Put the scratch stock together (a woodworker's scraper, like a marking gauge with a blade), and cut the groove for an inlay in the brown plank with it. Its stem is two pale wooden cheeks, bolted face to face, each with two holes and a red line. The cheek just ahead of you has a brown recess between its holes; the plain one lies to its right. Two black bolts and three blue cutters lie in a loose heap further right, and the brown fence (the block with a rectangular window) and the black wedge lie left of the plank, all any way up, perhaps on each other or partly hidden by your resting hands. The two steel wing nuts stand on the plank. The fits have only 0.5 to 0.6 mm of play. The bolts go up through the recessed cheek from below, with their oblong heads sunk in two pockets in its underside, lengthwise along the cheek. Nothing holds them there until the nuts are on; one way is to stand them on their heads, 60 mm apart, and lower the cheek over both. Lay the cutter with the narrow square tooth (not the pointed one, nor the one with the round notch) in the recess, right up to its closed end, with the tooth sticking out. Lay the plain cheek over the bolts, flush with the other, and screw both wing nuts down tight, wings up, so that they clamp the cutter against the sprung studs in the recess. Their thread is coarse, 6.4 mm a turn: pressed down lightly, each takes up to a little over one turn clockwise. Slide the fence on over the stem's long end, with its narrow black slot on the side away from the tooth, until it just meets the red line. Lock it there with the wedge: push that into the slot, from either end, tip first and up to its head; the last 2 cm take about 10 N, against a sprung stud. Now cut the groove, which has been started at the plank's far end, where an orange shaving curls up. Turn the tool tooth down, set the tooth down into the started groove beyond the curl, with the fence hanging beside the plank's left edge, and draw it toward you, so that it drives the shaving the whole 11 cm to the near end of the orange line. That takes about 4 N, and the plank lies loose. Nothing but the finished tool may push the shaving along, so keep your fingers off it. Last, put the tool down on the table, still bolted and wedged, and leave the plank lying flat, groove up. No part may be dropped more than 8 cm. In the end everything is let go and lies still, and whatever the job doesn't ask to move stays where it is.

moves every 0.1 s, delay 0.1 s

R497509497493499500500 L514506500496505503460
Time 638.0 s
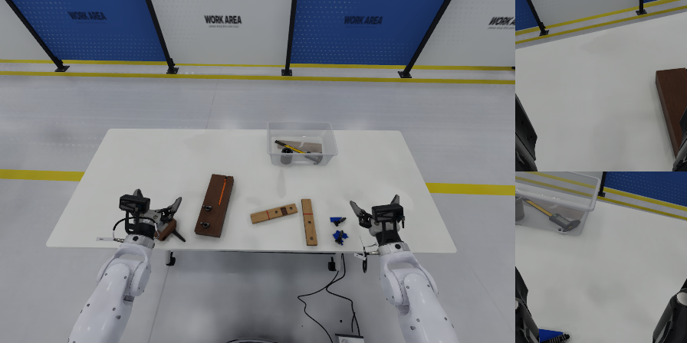C556 R586652330493504600598480507119e590640188 L422651335511505599598515488119e407638195

R494518494486499500500 L528513501491510506460
R494512495490499500500 L525508501493508505460
R493512495490498500500 L525506501494508505464
R492519494486498500500 L531511501492510506475
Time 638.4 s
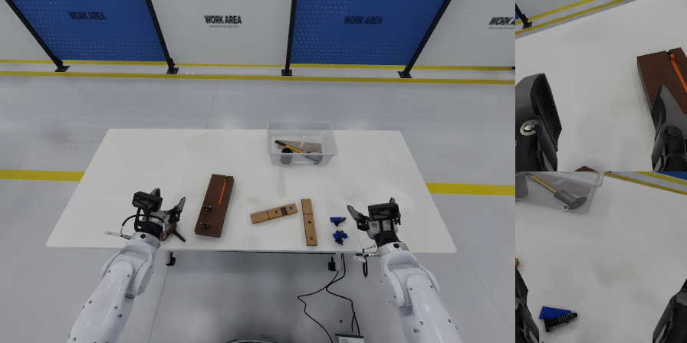C556 R584658329492519598598482511119e591640187 L430656335520515597595519477071e405638197

R493512495490498500500 L524507501494508505488
R493511496490498500500 L524507502494508505500
R493517495486498500500 L530512501491511506500
R493511496490499500500 L524508502494509504500
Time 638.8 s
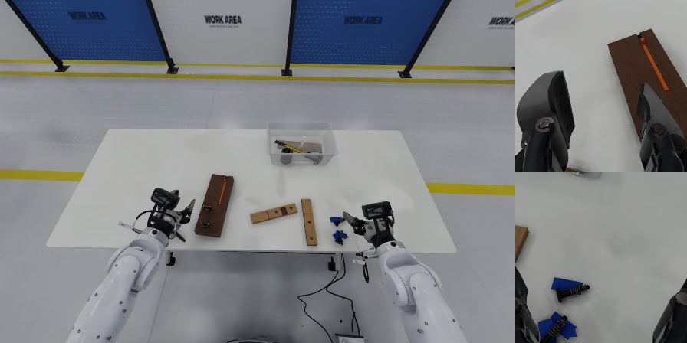C556 R582665326490537592597485516119e593639188 L441661335530528591590523463053e403637201

R493511496490499500500 L523507502494508504500
R492517494486498501500 L529513501491510506500
R494511497490498501500 L524507502494508505500
R494511497491498500500 L523507502494508505500
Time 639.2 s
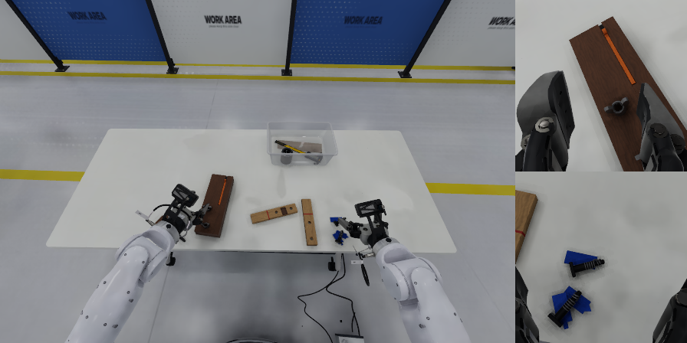C556 R579671324488552585597489520119e594639191 L452665335539540583583524449053e403637208

R493519494486498500500 L530512501491510506500
R494514496489499500500 L524508502493508504500
R494512497490499500500 L525506503494508504500
R493518494486498500500 L530512501491510506500
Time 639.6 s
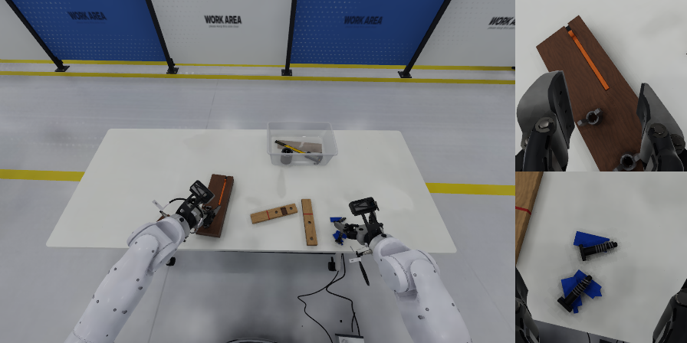C556 R576679321486567573597494524119e595640197 L462671335545553572573524436053e404637217

R495513497490498500500 L526507502494508504500
R495512498490499500500 L525506503494508504500
R493518494486499500500 L530513501491510506500
R494513497490499500500 L525507502494508504500
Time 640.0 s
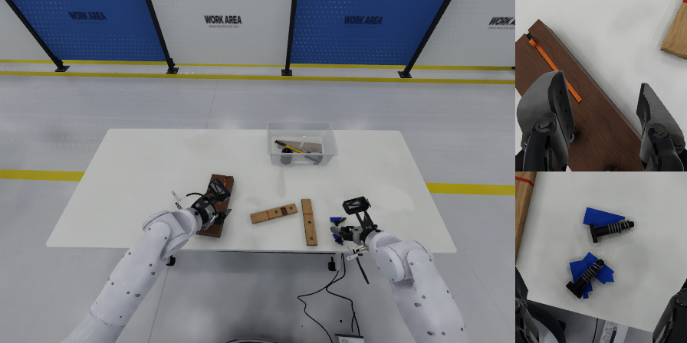C556 R574684319485577561597498526119e595640201 L472675334549563560564521426053e408638225

R497505500496499500500 L525507503494508504500
L530512501491510505500
L526507502493508503500
L525507503494508504500
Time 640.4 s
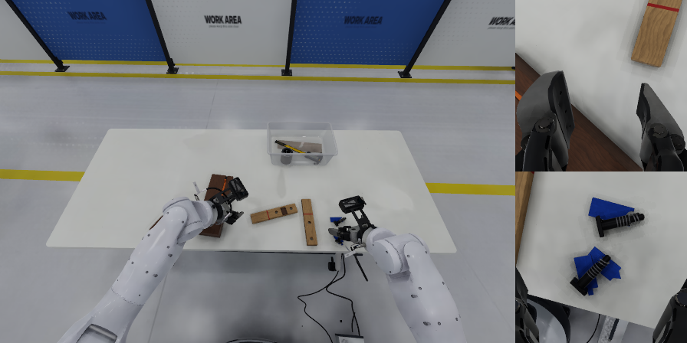C556 R573687319484581556596500527119e595640205 L482679334551572547553517417053e414637235

L529512501491510506500
L526507501493508504500
L525505503494508504500
L524509501493508505500
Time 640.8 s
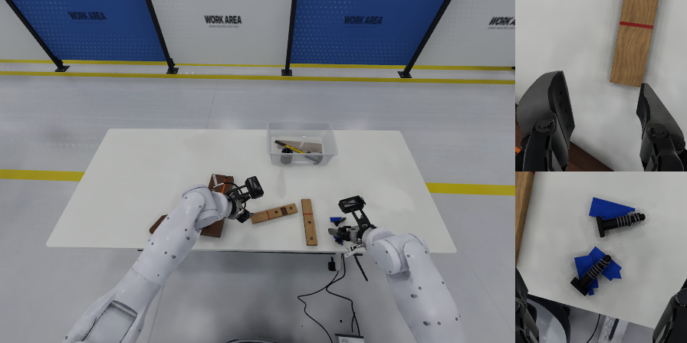C556 R573687319484581556596500527119e595640205 L492684334550581531540510409053e423634246

L526508502493508504500
L516504502496505502500
L512503501497504502500
L512504500497504503500e506488515
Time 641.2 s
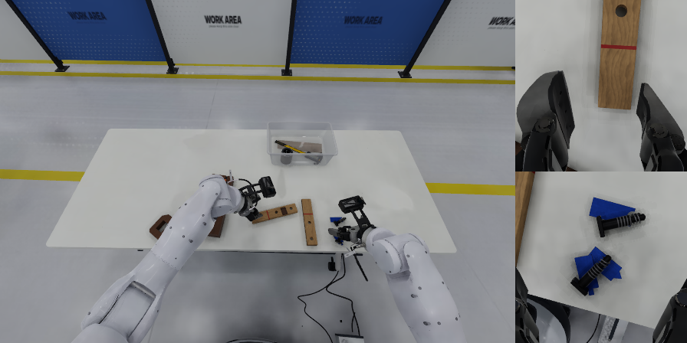C556 R573687319484581556596500527119e595640205 L499687334549585522532505406053e430631252

L513503500497504502500e506487516
L509502502498503502500
L507503501498503502500
L509502500498503502500
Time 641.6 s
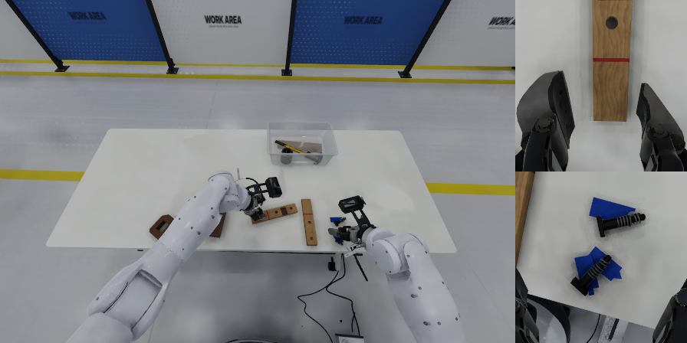C556 R573687319484581556596500527119e595640205 L503689334547587516528502404053e433627257

L508502501498502501500
L508502501498502501500e505489511
L506502500498502501500e503489511
L501500502
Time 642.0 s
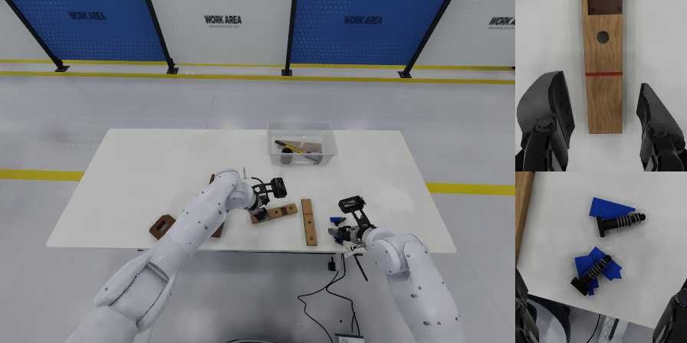C556 R573687319484581556596500527119e595640205 L507690334546588512525500403053e436625260

hold
L502499500
hold
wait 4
R500501498494505501460 L505508501
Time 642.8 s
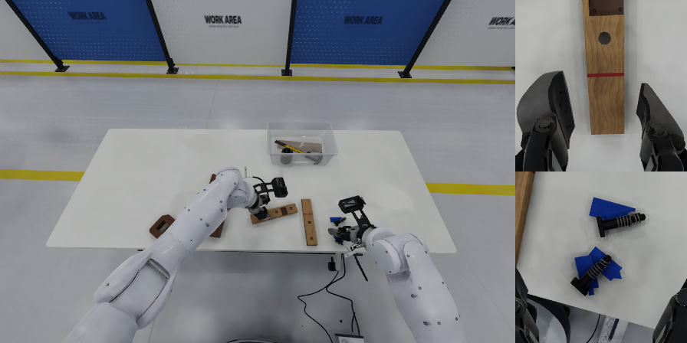C556 R573687319484581556596500527119e594641207 L507690334545588511524500403053e437623262

R500502497487511502460 L509516502500499500500
R498500500486512502460 L510520501
R499499501487511501460 L508517501
R500499501492507501460 L505511501
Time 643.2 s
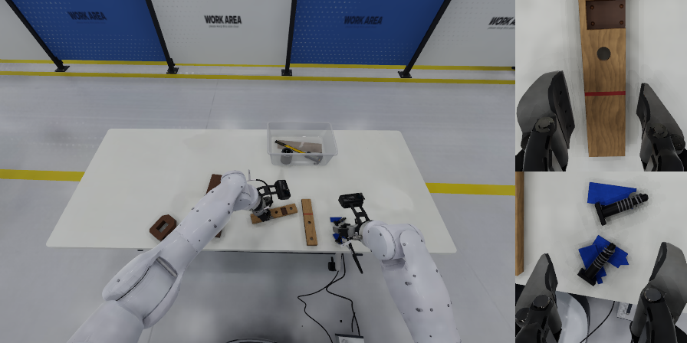C556 R573688317489590543599506513068e592641212 L510695335546588511525500403053e441622262

R499499500491508501463e506493520 L503508501
R500502497487511501479e509490525 L503508502
R502500501492507500491 L502506501
R501500500491507501500 L501504501
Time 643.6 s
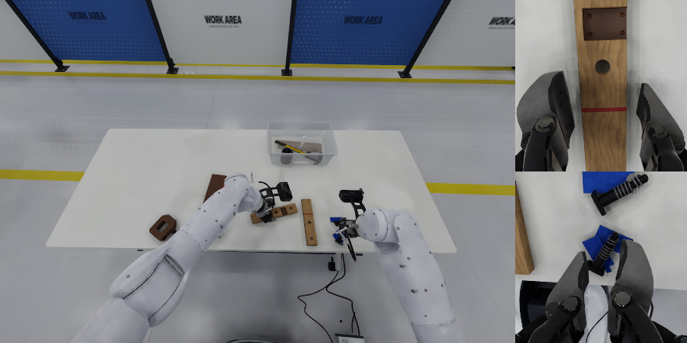C556 R573688316492595530600509499024e594638223 L512699335546588511525499403053e444621263

R501502497486511501500 L502504502e500495504
R500500500485513501500e536463538 L501503501e499495504
R507501499485512498500 L498502502
R505502498485511499500 L497501501
